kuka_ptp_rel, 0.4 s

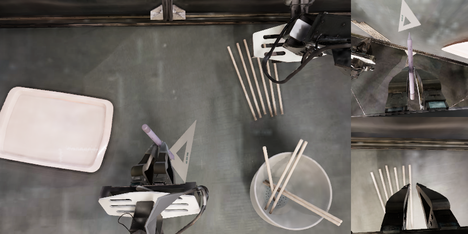R joints -46 12 28 -24 35 59, 331 -226 36, 35 0 -94, 5 -100 2, 10. L joints -9 28 10 65 73 34, 119 13 107, 86 -13 -50, -3 95 -30, 8. Camera -7 -13 703, 29 0 -96, -1 -100 0

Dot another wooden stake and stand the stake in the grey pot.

R: PTP_REL {A1 -0.53, A2 1.78, A3 -0.53, A4 -0.59, A5 -1.33, A6 0.25}
R: GRIP(9.6)
L: GRIP(0.0)
